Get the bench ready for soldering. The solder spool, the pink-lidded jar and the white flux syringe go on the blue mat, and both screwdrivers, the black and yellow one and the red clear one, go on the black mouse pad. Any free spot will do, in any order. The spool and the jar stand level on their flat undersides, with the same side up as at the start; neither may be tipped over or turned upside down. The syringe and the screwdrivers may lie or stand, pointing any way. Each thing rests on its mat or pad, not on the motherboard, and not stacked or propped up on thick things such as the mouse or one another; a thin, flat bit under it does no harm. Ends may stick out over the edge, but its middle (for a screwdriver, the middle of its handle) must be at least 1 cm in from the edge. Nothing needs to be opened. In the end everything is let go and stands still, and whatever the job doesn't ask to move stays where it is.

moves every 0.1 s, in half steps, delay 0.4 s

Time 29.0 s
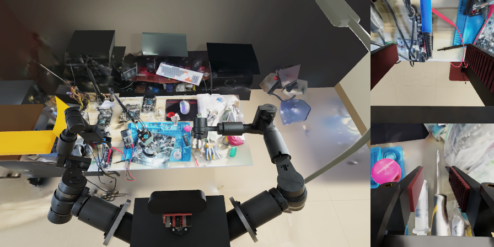C559 R522787410508582557599501485017e593703368 L373762368499600500600501503087e340735336

R500526500
R502526501
R501522498
R501514498
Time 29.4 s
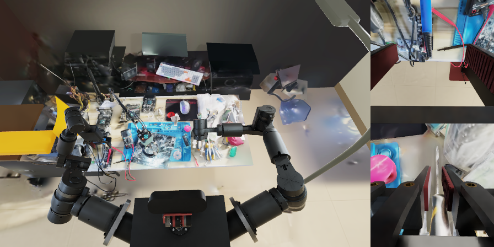C559 R522792410508582557599501485015e593706367 L373762368499600500600501503087e340735336

R500510500
R500508500
R500504500500500500486
R500502500500500500486
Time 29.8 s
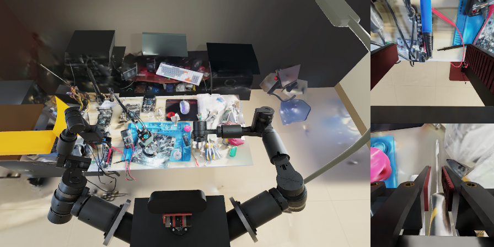C559 R522796410508582556599500485015e593708367 L373762368499600500600501503087e340735336

R500500500500502500493
hold
hold
hold
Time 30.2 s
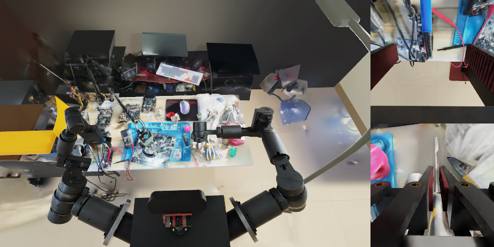C559 R522797410508582556599501485005e593708367 L373762368499600500600501503087e340735336

R500490500
R500478500
R502472501
R502472501
R499472502
